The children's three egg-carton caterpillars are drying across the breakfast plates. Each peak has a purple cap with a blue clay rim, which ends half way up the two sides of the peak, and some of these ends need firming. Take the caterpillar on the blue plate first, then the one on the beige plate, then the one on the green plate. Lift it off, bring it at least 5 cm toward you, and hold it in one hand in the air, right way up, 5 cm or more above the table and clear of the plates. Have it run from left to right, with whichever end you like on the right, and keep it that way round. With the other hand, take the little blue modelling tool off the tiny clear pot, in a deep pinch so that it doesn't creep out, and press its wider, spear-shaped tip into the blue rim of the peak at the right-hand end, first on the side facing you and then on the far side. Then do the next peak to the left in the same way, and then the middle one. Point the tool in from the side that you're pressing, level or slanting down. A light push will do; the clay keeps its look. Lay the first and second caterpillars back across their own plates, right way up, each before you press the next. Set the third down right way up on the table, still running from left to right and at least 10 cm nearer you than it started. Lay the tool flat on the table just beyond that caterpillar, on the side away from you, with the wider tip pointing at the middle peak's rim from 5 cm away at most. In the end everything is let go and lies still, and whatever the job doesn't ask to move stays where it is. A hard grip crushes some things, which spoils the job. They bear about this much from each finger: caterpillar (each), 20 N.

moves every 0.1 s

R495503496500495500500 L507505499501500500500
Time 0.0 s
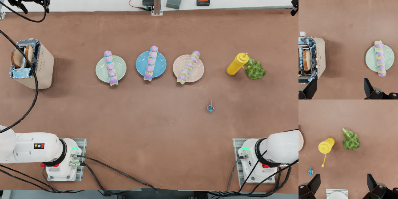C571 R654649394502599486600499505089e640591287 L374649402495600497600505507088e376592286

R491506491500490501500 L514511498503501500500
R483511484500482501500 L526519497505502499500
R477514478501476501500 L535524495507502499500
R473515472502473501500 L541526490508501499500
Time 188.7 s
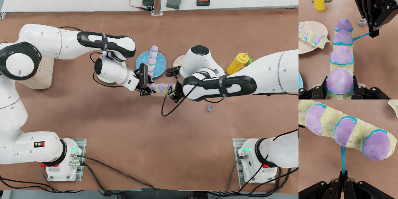C571 R530728326485596475591523535004e618594288 L502731348570571501500501400046e383623329

L502499498
hold
hold
hold
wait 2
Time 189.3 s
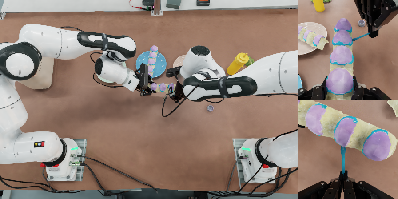C571 R530728326486596476591523536004e619593287 L502731347570571501500501400046e384623329

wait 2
R500500497500497500496
R502501493501495500496
R506499492503487500496
R510497491505479500496 L499501501
R513492495506474500496 L499501503
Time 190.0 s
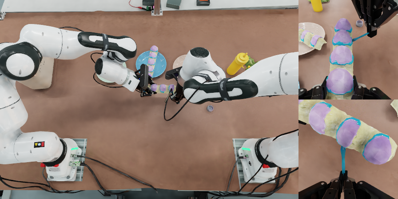C571 R532728325488597478586521546004e619593285 L503731346570571499499500400046e384623329

R515486497506472500496 L498502505
R516481501506471500496 L497502507
R516477504506470499496 L497502507
R516476507506470499496 L497502506
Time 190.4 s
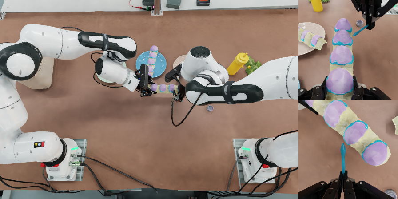C571 R535723328493598483570517569004e620591280 L503731347570571499499500400046e384623329

R514475509506470499496 L498501504
R512477513505469499496 L499501502
R510479516505469498496
R508483520504470498496
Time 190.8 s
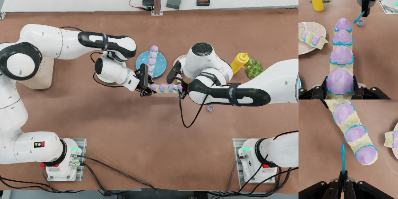C571 R539718333498600491547509588004e622590276 L502731347570571500500500400046e384623329

R505486523504470499496
R504491525504470499496
R503494527504470499496
R501497529503470499496
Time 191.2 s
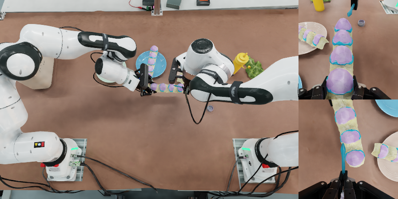C571 R542715341501600498521502598004e622590276 L502731348570571500500501400046e384623329

R498499531503470499496
R494502532503470500496
R491505532503470500496
R489510532502470500496
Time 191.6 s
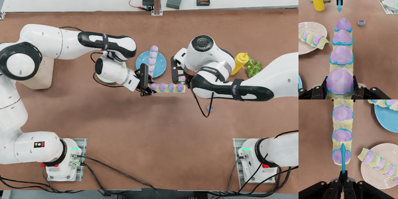C571 R543713350503600507492494599004e622590278 L502731348570571501500501400046e384623329

R488512532502470500496
R486516531502470501496
R485518530502470501496
R485521528502470500496
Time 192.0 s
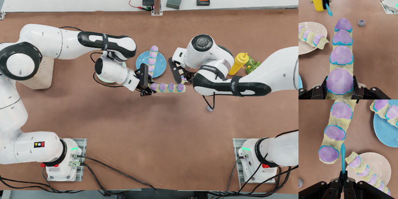C571 R542716359501599514464487593004e622592283 L502731348570571501500501400046e384623329

R484522526502470500496
R483523523503471500496
R482524521503471500496
R481523518503471500496
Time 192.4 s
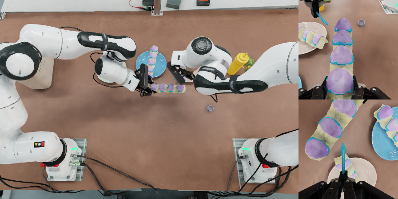C571 R539720365496598520440482578004e621593289 L502731347570571500500501400046e384623329

R481523515503470499496
R480520512503470499496
R480519510503470499496
R479516507504471499496
